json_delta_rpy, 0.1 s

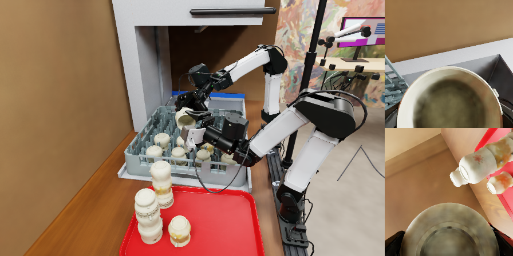R 376 68 267, 30 90 -32, -50 -14 -85, 73. L 362 103 267, 88 -45 17, -23 -7 97, 67. Camera 207 764 624, 17 -85 -49, -98 -19 -2

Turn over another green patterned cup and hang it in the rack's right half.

{"right": {"position": {"x": -0.8, "y": 0.1, "z": 1.2}, "grip": 0.34}, "left": {"grip": 1.00}}
